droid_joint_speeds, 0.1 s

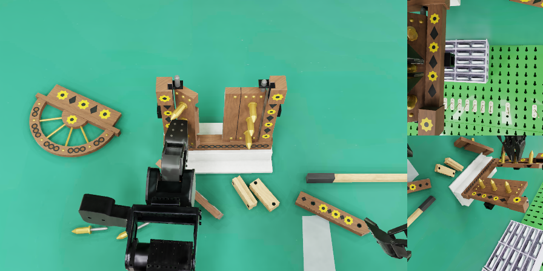R joints 13 -70 10 -136 -51 35 -5, 422 -208 184, 69 44 -57, 65 -73 22, 104. L joints -5 18 -47 -98 109 -43 -1, 544 99 156, 100 -7 -2, 3 1 100, 11. Camera 140 55 832, 50 0 -86, 1 -100 0

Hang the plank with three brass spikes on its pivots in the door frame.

[0.00, 0.00, 0.00, 0.00, 0.00, 0.00, 0.00, 0.00, 0.00, -0.02, 0.01, 0.04, 0.04, 0.03, -0.12, 1.00]
